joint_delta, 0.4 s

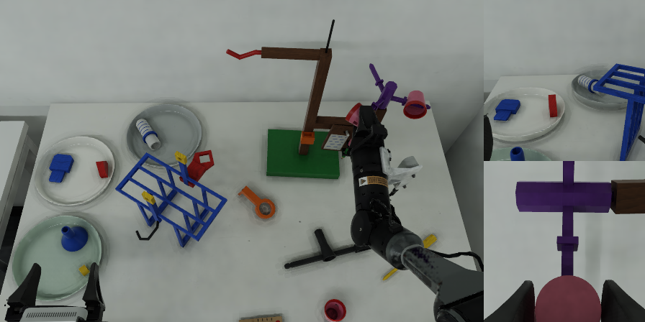R joints 19 96 -44 28 -52 74, 461 -225 244, 100 -4 1, 1 3 -100, 37. L joints -2 -1 0 5 9 -7, 185 298 199, 100 1 -8, 1 -100 -2, 89. Camera -12 5 912, 50 0 -87, 0 -100 0

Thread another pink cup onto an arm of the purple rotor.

R473508489468512520490
